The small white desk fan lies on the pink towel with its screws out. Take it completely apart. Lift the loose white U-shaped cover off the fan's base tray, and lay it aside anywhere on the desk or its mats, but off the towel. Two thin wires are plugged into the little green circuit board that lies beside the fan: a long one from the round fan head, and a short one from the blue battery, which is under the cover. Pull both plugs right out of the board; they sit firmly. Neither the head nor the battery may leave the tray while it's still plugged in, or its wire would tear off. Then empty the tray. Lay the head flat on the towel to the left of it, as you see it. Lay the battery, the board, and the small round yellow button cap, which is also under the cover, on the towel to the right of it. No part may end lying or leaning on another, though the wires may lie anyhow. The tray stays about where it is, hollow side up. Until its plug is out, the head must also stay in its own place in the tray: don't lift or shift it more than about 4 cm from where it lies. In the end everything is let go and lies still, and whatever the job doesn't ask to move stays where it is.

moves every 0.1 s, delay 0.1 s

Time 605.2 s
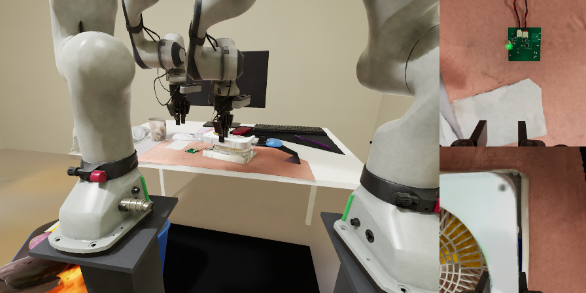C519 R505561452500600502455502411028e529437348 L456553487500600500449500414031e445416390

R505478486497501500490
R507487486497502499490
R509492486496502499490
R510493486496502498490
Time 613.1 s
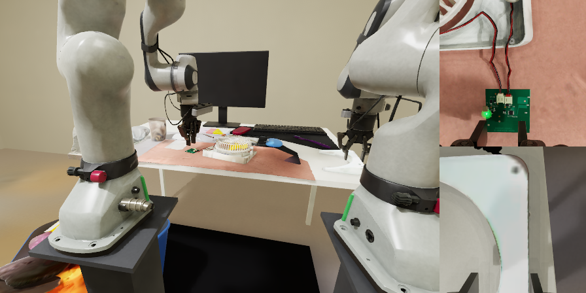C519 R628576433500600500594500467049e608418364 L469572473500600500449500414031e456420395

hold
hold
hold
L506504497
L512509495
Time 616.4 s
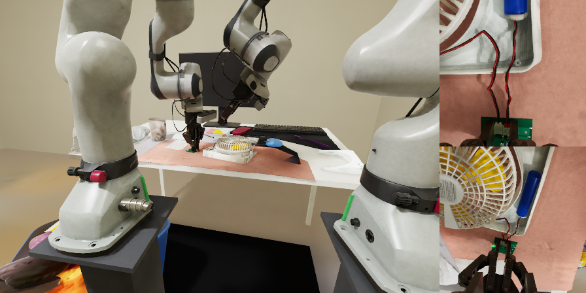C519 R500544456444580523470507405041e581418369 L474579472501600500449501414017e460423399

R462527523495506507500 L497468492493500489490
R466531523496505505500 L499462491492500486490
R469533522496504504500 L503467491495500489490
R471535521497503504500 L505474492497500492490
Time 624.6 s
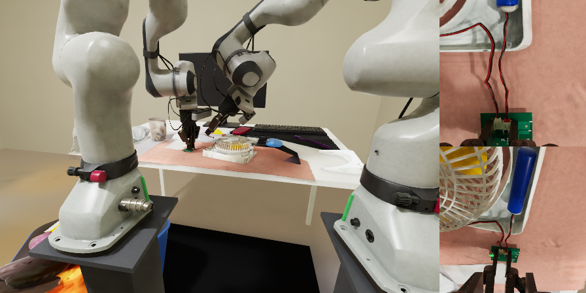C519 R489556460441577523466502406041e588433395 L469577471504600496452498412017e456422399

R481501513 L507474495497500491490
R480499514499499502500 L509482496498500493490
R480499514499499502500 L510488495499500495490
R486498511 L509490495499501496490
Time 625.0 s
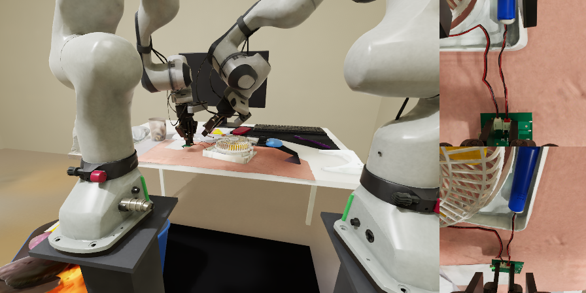C519 R485558462441577523465501406041e583434396 L468572471510599493452499412017e452419397

R492497508 L508490495499500496490
R496496504 L506490496499500496490
R498496503 L503491498500500497490
R498497502 L501494499
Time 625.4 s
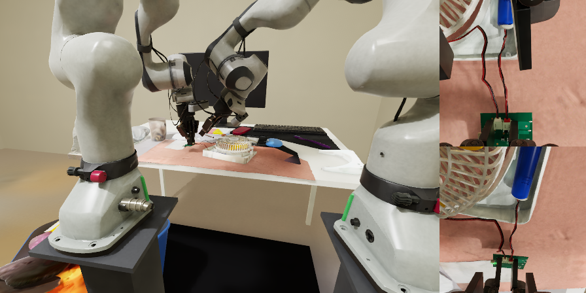C519 R483558464441577523465501406041e580435396 L470571470512599492452499412017e451419396

R498497502 L500497498
R499497502 L499500497
R500497501 L499502497
R501497500 L499503497
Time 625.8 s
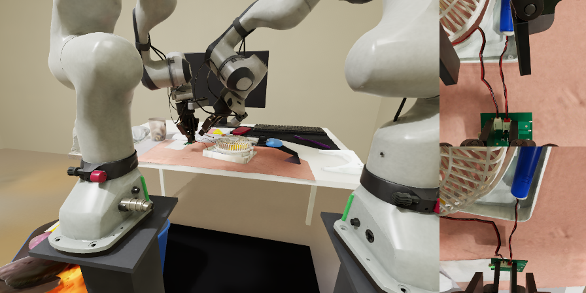C519 R482558465440577522466500406041e581435396 L471569470514599493452500412017e450418394

R501498500 L499502499
R501498500
R502498500
R502498500
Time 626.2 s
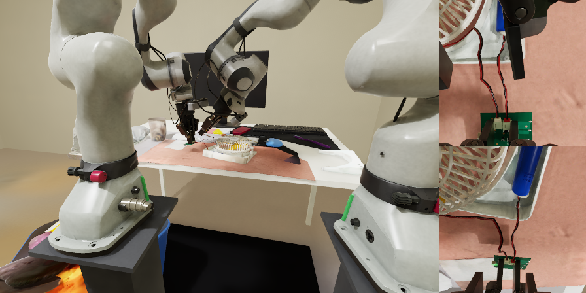C519 R482557465440577522466500406041e581435396 L470570470514599492452500412017e450418394

R502499500
hold
R501501498
R501501498
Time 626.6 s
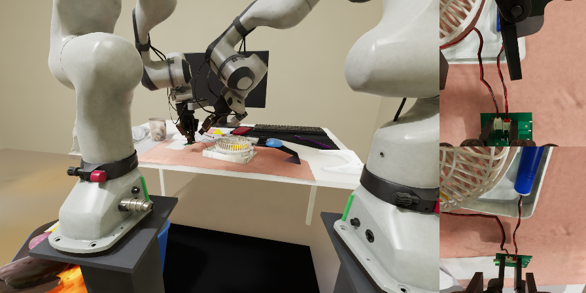C519 R482557465440577522466500406041e581435396 L470570470514599492452500412017e450418394

R501501498
R501501498
R501501498
R501501498
hold
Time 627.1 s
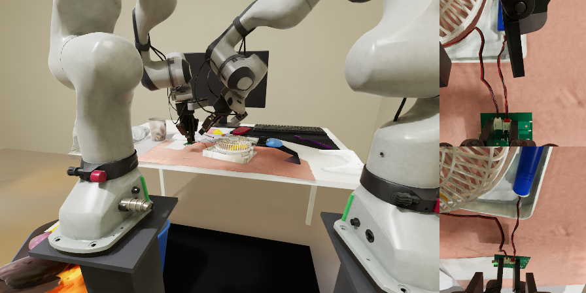C519 R482557465440577522466500406041e581435396 L470570470514599493452500412017e450418394

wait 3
R496505501
R492511502
R489517502
R487522503
R486525505
R484526507
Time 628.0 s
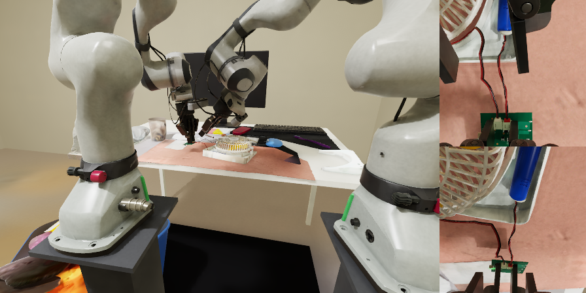C519 R482559464440577521466500406041e581436397 L470570470514599493452500412017e450418394

R484525510
R484524511
R485521510
R486519510
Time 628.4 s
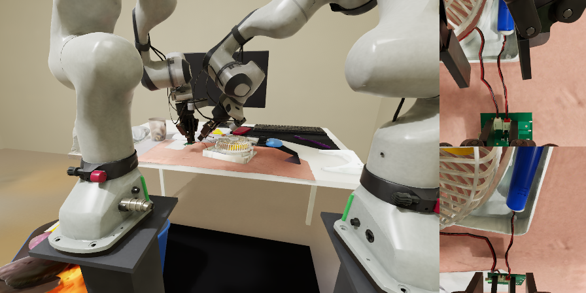C519 R481563464440578521466499406041e581440401 L470570470514599493452500412017e450418394

R486518509
R487518509
R488516508
R489514507
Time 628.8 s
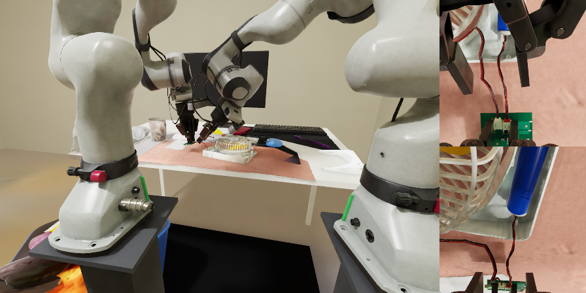C519 R480566465440577521466499406041e581444404 L470570470514599493452500412017e450418394

R490512507
R490510506501500501488
R491510505501500501488
R491510504501500501475
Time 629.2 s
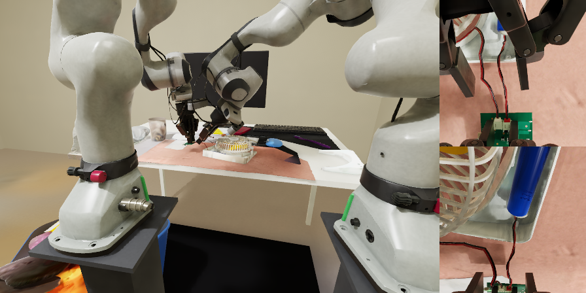C519 R479567465440577521466499406035e581445405 L470570470514599493452500412017e450418394

R491511502500500501487e499516511
R494511500499500501471e499513509
R496510498498501501483
R497508497498501501483
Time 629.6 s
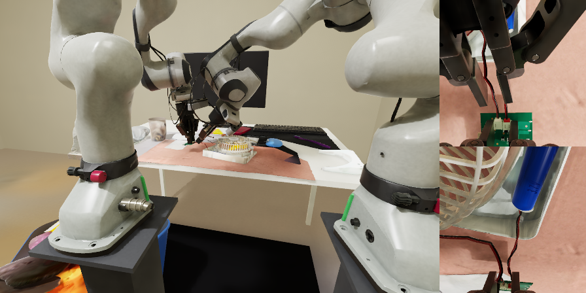C519 R477568467439577522468501405011e581448407 L470570470514599493452500412017e450418395

R498507497498502500493
R498507498498502500500
R498507498497502501500
R498507498
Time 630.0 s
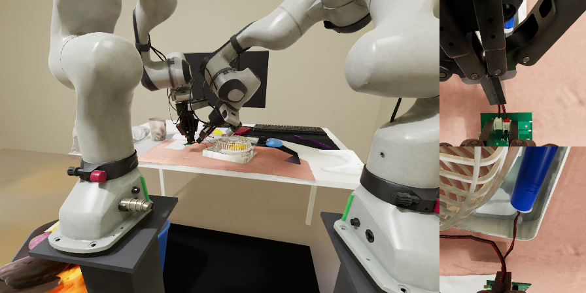C519 R477568466439577522468501405002e581448407 L470570470513599493452500412017e450418395

R498506498
R499505499 L501498500
R499504499 L502497500
R500503500 L502497501
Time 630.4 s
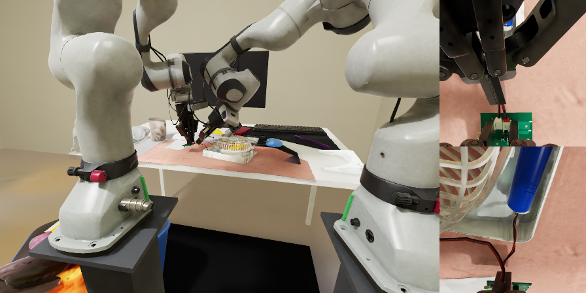C519 R477569466439576521466499406002e581449408 L470571470513599493452500412017e450419395

R500503500 L503496501
R500503500 L503496501
R500503500 L503496501
R501502499 L498496503
R503502498 L494496505
R504502497 L490497507
R506502496 L486497509
R508502494 L482497510
R510502493 L479497512
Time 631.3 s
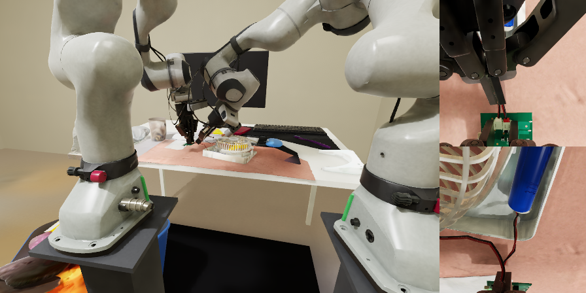C519 R476569467439576522466500406002e581449408 L469570470513599492452500412017e450419395

R512502492 L476498514
R513503492 L474499515
R515503491 L473500516
R517504490 L471500516
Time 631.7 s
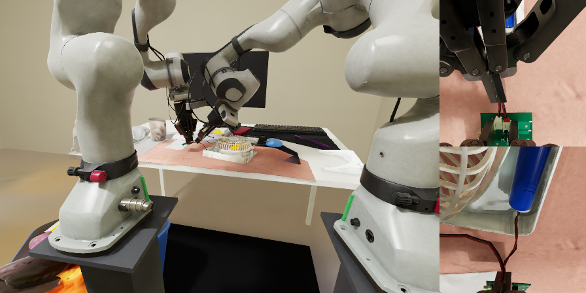C519 R476568467438575522466499406002e583451409 L468570471514599491452499412017e450419395

R518504490500500497497 L470501517
R519505489500500497497 L470501517
R520506489499500497497 L471502516
R518506489e509493496 L474503513
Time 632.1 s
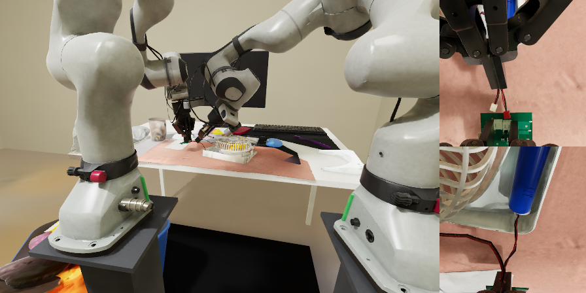C519 R476567467438575522466500406002e584451410 L466569472514599491452499412017e449419396

R513502491 L483506507
R509499492 L489507504
R507498492 L490507503
R507498492 L491507503
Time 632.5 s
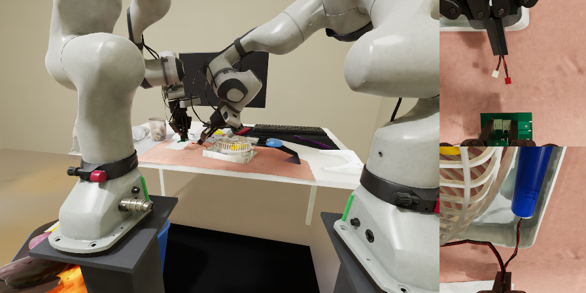C519 R479570466439576522465499406002e585452410 L462568475515599493453501412017e448419396

R507497493 L492507503
R505496495 L495505503
R504494497 L498503502
R502494498
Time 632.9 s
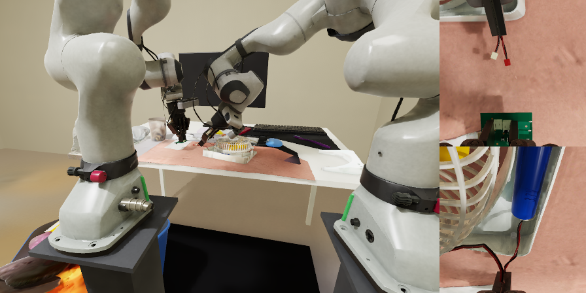C519 R480570464439577521466499406002e586452410 L459570476514599492452500412017e448419398

R500494499
R499495500 L502499500
R499497501 L502499499
R499500501 L502499499
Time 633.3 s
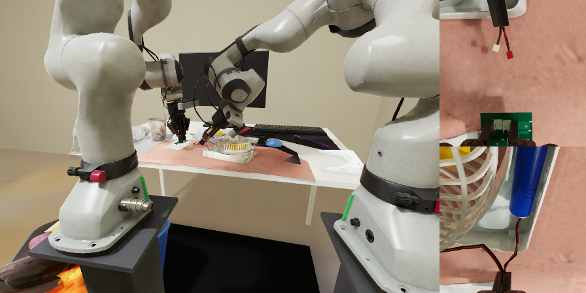C519 R481569464439577521466499406002e587450409 L459570476513599492452500412017e449420398

R499501501 L501499499
R499502501
R499502501
R499502501
R499502501
R499502501
R499502501
R499502501
R499502501
R499502501
R499502501
R499502501
R499502501
R499502501
R498501501
R498501501
R498501501
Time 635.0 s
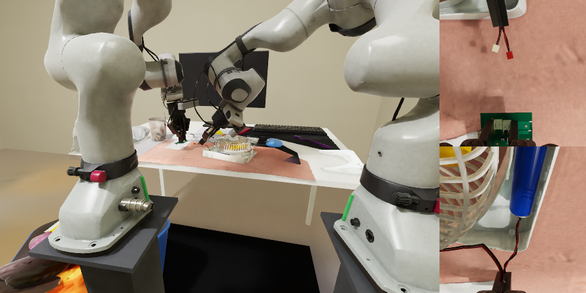C519 R481569464439577521466499406002e586449409 L460570476513599493452500412017e449420398

R499501502
R499500502
hold
hold
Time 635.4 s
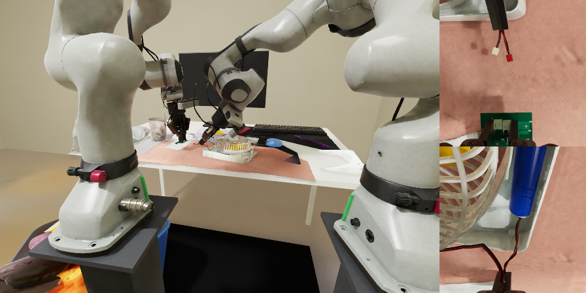C519 R480569464439577521466499406002e586450409 L460570476514599493452500412017e448419398

hold
hold
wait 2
R500500500500499500522
R500500500500499500522
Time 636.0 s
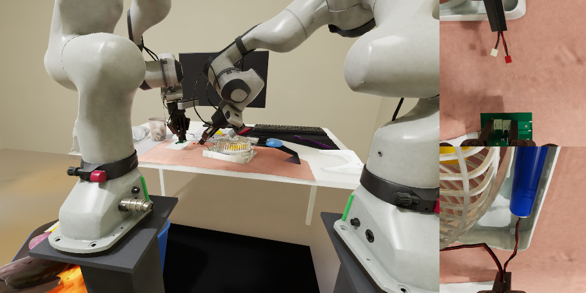C519 R480569464439577521466499406002e586450409 L460570476514599493452500412017e448419398

R500500499501500499522
R501499499501500499511
R501498499
R501498499
